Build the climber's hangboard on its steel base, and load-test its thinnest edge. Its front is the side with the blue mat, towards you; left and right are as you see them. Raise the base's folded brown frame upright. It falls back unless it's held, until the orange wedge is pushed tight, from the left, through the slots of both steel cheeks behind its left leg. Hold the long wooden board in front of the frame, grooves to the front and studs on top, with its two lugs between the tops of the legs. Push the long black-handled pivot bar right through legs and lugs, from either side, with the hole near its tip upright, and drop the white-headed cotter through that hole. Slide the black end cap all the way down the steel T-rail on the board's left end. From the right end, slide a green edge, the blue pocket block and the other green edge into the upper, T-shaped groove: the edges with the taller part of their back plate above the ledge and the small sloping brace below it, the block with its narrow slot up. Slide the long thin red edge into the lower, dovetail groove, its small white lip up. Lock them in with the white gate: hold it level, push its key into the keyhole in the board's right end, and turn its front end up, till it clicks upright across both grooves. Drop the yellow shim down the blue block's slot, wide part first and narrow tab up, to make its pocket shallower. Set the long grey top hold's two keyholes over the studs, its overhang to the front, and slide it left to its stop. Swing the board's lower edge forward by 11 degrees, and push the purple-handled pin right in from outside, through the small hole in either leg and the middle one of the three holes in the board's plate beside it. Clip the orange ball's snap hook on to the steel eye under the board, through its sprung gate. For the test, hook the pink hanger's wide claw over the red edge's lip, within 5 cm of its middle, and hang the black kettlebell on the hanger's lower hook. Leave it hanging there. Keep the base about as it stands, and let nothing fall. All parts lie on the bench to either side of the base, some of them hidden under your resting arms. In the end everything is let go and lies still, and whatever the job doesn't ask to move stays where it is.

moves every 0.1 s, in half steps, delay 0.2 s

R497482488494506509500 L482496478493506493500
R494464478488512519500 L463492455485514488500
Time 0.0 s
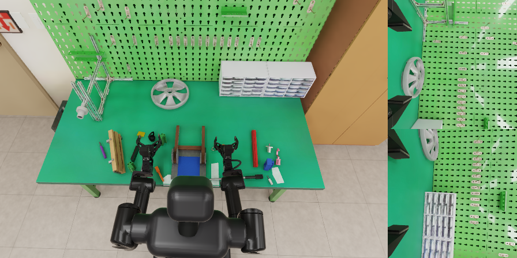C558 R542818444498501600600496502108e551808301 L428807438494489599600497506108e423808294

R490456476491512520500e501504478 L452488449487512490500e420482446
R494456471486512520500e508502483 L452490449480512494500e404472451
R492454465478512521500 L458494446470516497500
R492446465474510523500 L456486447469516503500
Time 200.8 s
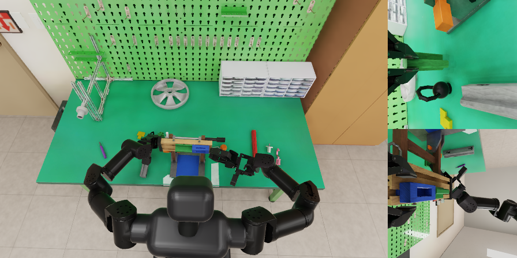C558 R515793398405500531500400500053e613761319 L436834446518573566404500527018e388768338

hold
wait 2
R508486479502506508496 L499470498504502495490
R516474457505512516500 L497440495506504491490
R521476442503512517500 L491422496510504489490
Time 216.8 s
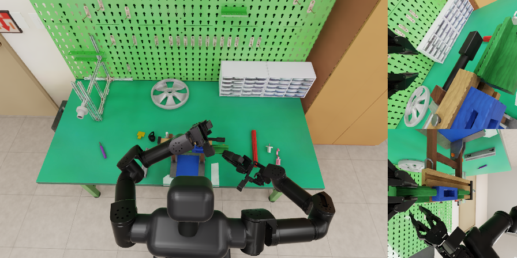C558 R534793397415500553500400499018e621752304 L513777434525565572413548487034e424765358

R493502500
R496502500
hold
hold
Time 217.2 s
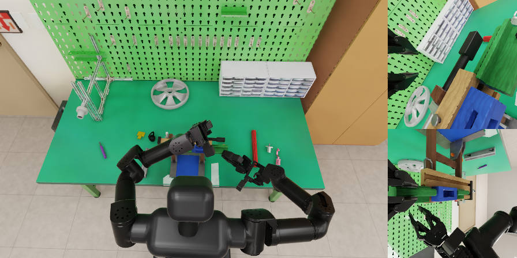C558 R534793397415500553500400500018e621753304 L513777434525565572413548487034e424765358

hold
R493500500500500500507
R488500500
R478500499
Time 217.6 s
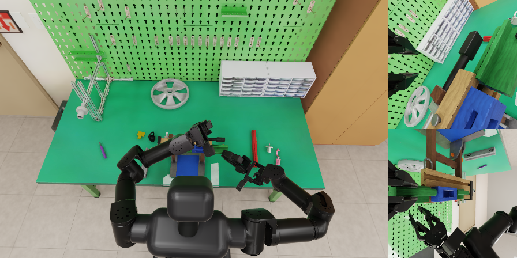C558 R533794398415500553500400500018e621753304 L513777434525565572413548487034e424765358

R472500501
R479500501
R484500501
R484500501
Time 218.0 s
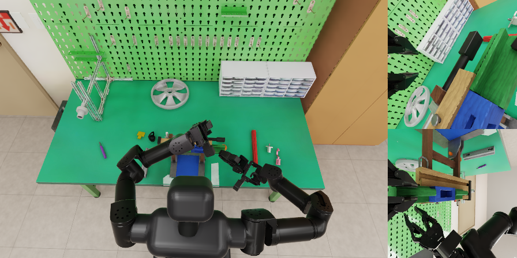C558 R529794398415500553500400500018e620754305 L513777434525565572413548487034e424765358

R482500502
R486500499
R487500501
R487500501
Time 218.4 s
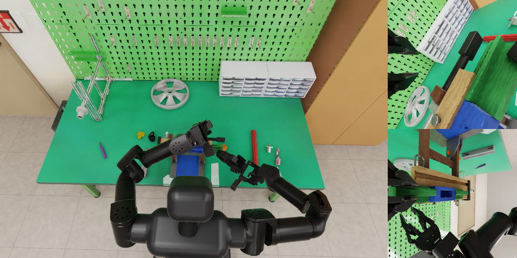C558 R526793398415500553500400500018e620756306 L513777434525565572413548487034e424765358

R484500501
R490500499
R494500499
hold
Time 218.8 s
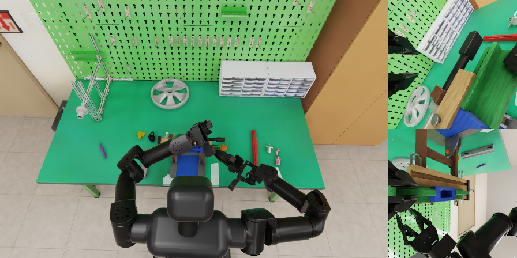C558 R524793398415500553500400500018e619756307 L513777434525565572413548487034e424765358

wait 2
R484500501
R468500501
R461500501
R465500500
